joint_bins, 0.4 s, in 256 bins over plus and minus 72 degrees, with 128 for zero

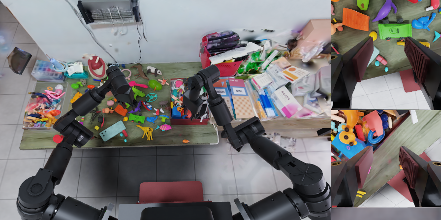R joints -42 95 93 -86 12 125 78, 459 -109 166, 1 0 -100, -72 -70 -1, 41. L joints 23 77 -58 -74 -54 112 -45, 511 223 176, 1 -1 -100, -28 -96 1, 47. Camera 11 16 1253, 41 0 -91, -2 -100 -2

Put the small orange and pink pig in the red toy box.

107 147 127 110 107 126 177 100 128 128 128 128 128 128 128 142
